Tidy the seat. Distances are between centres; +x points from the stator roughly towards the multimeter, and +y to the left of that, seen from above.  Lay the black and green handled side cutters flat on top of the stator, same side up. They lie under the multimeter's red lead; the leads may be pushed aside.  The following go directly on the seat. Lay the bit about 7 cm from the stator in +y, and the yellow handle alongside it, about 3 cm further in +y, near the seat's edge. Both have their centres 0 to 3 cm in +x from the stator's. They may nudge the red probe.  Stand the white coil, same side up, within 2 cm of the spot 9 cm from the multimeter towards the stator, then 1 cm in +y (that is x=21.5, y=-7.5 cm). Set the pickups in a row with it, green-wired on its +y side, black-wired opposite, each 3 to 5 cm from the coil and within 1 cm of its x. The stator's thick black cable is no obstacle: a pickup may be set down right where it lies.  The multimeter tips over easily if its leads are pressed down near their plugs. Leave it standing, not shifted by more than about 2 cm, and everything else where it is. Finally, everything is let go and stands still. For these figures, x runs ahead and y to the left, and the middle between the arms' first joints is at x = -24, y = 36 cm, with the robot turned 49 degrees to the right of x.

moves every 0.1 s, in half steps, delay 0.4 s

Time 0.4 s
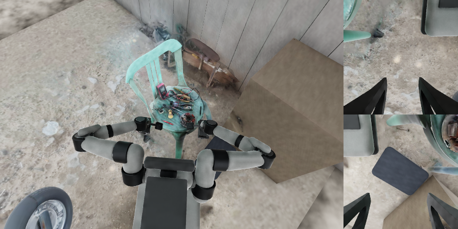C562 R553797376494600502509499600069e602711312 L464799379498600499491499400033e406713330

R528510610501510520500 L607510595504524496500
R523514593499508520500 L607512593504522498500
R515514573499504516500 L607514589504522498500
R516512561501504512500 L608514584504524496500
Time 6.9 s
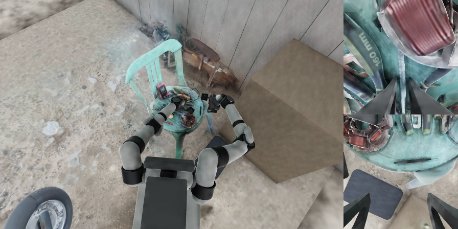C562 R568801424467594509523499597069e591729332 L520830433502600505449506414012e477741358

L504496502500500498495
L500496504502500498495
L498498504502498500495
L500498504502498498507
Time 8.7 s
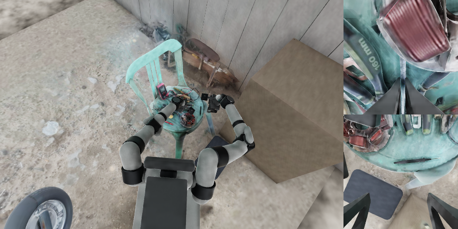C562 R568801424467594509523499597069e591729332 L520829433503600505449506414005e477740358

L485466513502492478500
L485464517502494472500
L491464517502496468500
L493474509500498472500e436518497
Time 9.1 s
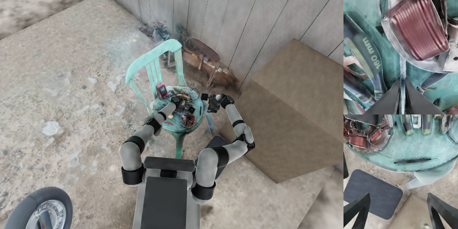C562 R568801424467594509523499597069e591729332 L521829432507600503454506412005e475739359

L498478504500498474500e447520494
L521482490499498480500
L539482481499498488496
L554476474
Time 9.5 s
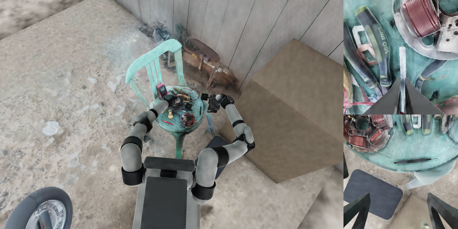C562 R568801424467594509523499597069e591729332 L519822434527596504459515410003e463738360

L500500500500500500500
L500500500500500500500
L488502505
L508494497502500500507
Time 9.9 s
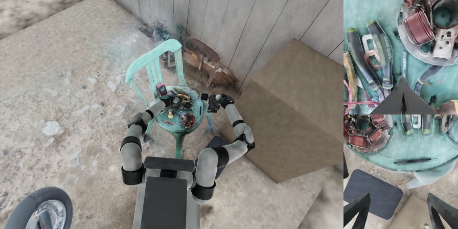C562 R568801424467594509523499597069e591729332 L525819430536593502461517409000e458740359

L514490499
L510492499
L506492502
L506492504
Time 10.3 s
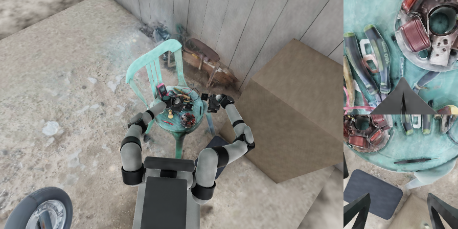C562 R568801424467594509523499597069e591729332 L523820430534594502462516409000e458740359

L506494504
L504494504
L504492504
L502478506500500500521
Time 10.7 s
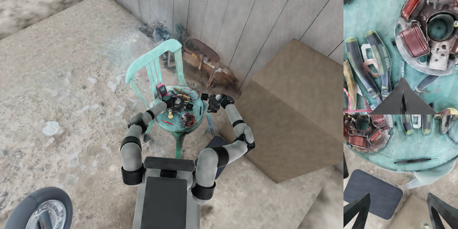C562 R568801424467594509523499597069e591729332 L524820429535594502461517409000e458740359

L502466504500500502521
L501466508501502510514
L493476515503502518500
L487492517502500524500
L493496511502502526500
L497496512502502528500
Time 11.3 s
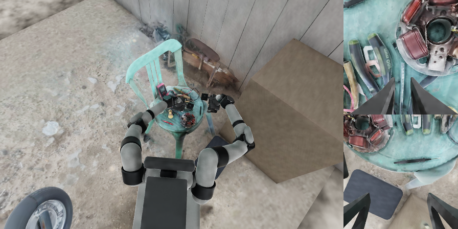C562 R568801424467594509523499597069e591729332 L525816429533594502460515410020e459739359

L495496516502504530500
L499496512502504522500
L507492508501504514500
L506492504500502506500
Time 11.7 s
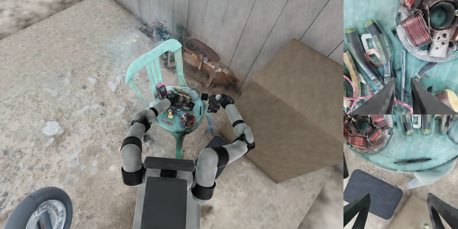C562 R568801424467594509523499597069e591729332 L522817431517598502458509410020e464735360

L506494502
L504494502
L502494502
L502496502
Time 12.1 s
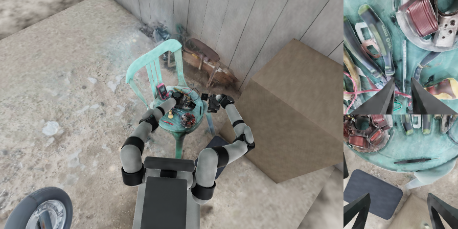C562 R568801424467594509523499597069e591729332 L521817434503600503456504410020e474732360

L500494502
L502496502
L500494502
L502494502
L500496502
L502494502
L502494502
L502494502
L500510504
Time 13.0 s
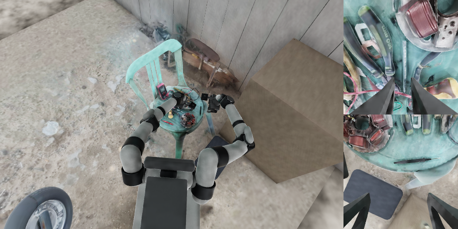C562 R568801424467594509523499597069e591729332 L521817433502600503456504411020e475732360

L498526504
L496538504
L504544496
L504536494
L504528494
L506516498
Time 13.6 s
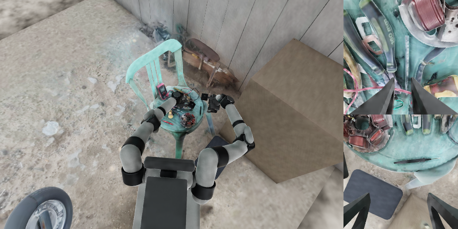C562 R568801424467594509523499597069e591729332 L519819435502600503456504410020e477733360

L508510499
L508510499
L506512498
L506508496
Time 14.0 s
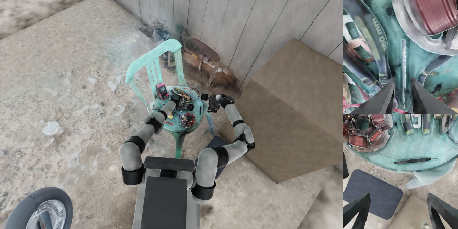C562 R568801424467594509523499597069e591729332 L518826435502600503456504410020e478739359

L506506498
L504506502
L506508500
L506506496
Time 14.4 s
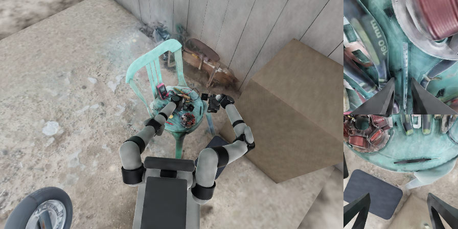C562 R568801424467594509523499597069e591729332 L519828435502600503456504410020e478742358

L506500498
hold
hold
hold
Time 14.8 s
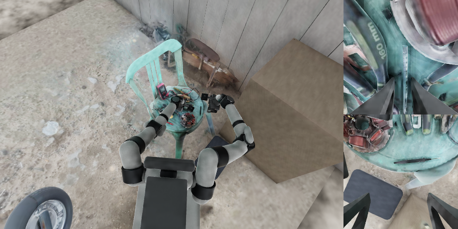C562 R568801424467594509523499597069e591729332 L519830435502600503456504410020e479744358

L502502498500498500495
L502502496500498500495
L500502498500500500494
L494502502
L492502505
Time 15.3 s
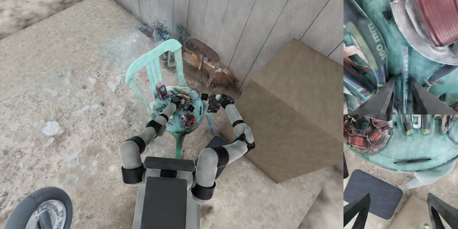C562 R568801424467594509523499597069e591729332 L519830435502600503455504411019e479744357

L494500504
L494500502
L496500502
L494502504
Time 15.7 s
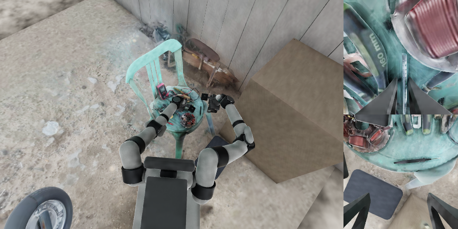C562 R568801424467594509523499597069e591729332 L521829434503600502456504411013e479744357

L492502505
L494502502
hold
hold
